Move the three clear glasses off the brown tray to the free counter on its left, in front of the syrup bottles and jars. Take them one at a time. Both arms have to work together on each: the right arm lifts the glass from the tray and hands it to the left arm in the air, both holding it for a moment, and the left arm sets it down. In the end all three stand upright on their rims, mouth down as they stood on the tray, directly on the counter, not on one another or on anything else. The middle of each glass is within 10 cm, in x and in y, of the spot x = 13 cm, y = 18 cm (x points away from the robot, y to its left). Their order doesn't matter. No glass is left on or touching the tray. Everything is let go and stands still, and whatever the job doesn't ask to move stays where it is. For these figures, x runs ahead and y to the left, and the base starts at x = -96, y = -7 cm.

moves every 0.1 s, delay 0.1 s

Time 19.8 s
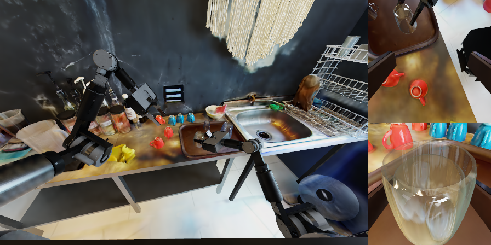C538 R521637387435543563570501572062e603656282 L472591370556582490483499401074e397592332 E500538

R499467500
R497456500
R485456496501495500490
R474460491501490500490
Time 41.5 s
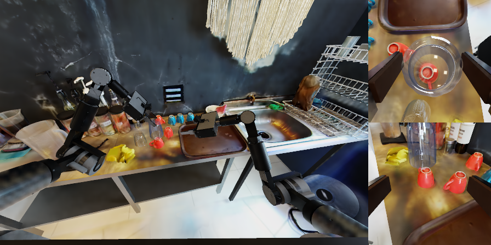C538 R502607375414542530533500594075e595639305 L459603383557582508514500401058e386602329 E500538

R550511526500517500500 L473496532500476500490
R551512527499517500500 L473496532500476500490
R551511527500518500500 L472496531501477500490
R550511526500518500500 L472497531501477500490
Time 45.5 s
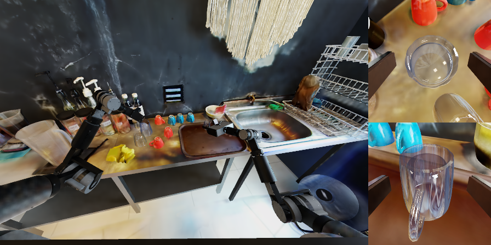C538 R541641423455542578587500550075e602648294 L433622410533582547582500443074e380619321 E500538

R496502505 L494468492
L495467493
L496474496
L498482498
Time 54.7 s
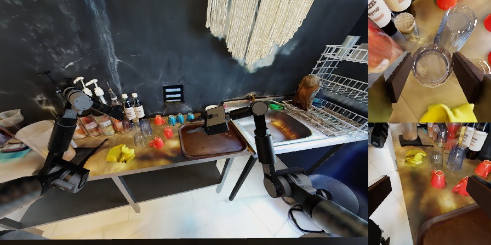C538 R505596364411542516517500599073e595633310 L412615399527582551589500454040e367620317 E500538

L499541499499497501490
Re493500498 L500535498499497501490
Re492500498 L500526499e504517486
L500518499
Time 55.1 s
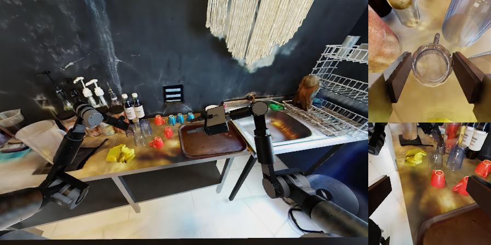C538 R505596364411542516517500599073e594633309 L412631399524582552591501458040e367631309 E500538

L500509500
L500502500
hold
hold
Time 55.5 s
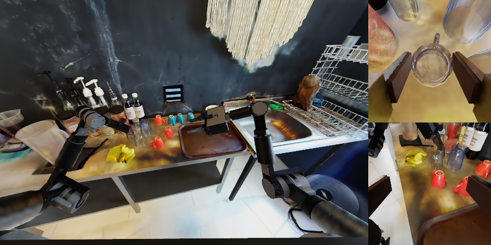C538 R505596364411542515517500599073e594633309 L412635399524582552591500458040e367633307 E500538

L500501500
L500502500
L500502500
L500502500
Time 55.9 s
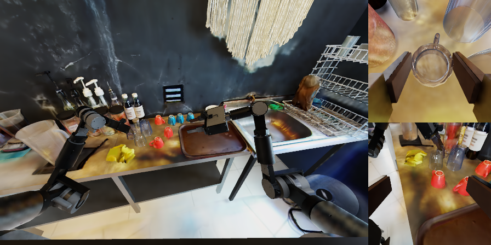C538 R505596364411542516517500599073e593633309 L412635399524582552591500458040e367634307 E500538

L500502500
L500502500
L500502500
L499502500
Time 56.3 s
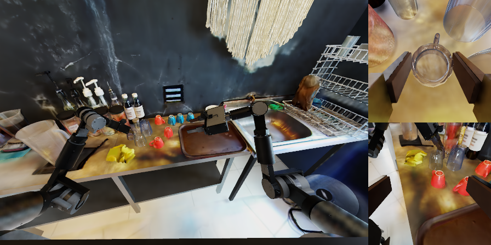C538 R505596364411542516517500599073e593633309 L412636399524582552591500458040e367634306 E500538

L499502500
L500502500
L500502500
L500503500
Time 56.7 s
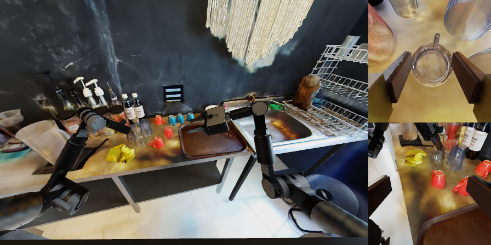C538 R505596364411542516517500599073e593633309 L412637399524582552591500458040e367635306 E500538

L500503500
L500500500
hold
L500500500
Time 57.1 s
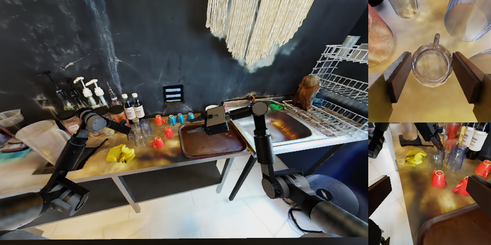C538 R505596364411542516517500599073e593633309 L412637399524582553591500458040e367635306 E500538

L500499500
L500498500
hold
L501499500500500500521
L501499500500500500521
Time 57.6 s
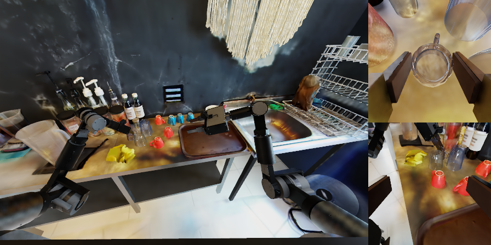C538 R505596364411542516517500599073e593633309 L412637399524582552591500458044e367634306 E500538

L500499500500500500513
hold
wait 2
L498492497
L497485494
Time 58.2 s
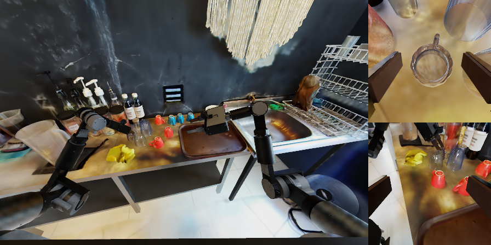C538 R505596364411542516517500599073e593633309 L412636398524582552591500458061e367634307 E500538

L496476491
L495469489
L495461490501500500513
L495457490501500500513
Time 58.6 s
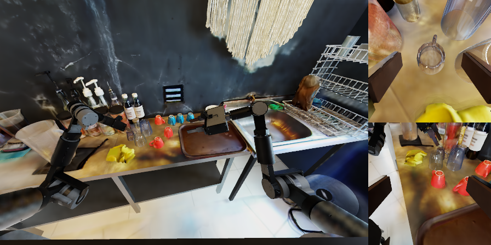C538 R505596364411542516517500599073e593633309 L410625394523582552591500458066e367629310 E500538

L496458492
L497461493
L498471495e508484512
L498480497e508490508
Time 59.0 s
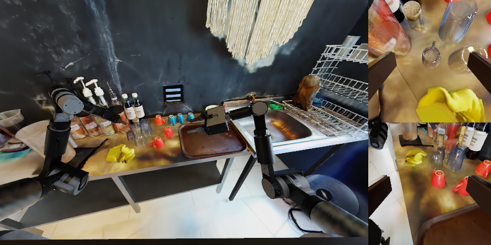C538 R505596364411542516517500599073e593633309 L408609390523582552591501458074e367621317 E500538

L500490499
L500497500
hold
hold
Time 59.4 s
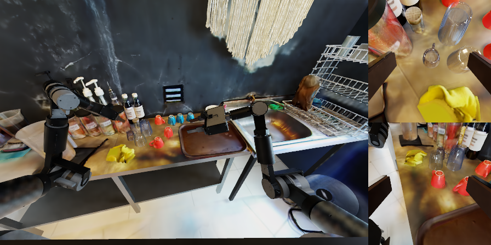C538 R505596364411542516517500599073e593633309 L407605390524582553591501458074e369618319 E500538

hold
hold
hold
hold
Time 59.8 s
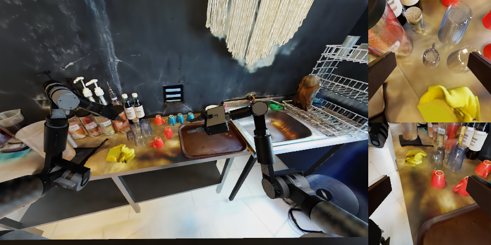C538 R505596364411542516517500599073e593633309 L407605390524582553591501458074e369618319 E500538

hold
hold
hold
hold
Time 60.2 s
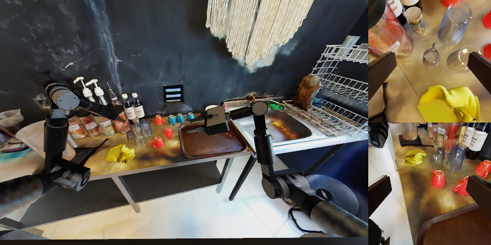C538 R505596364411542516517500599073e593633309 L407605389524582553591501458074e369618319 E500538

hold
hold
hold
hold
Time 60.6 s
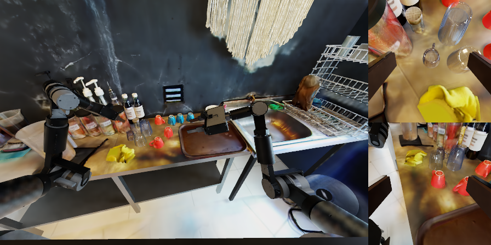C538 R505596364411542516517500599073e593633309 L407605389524582553591501458074e369618319 E500538

done
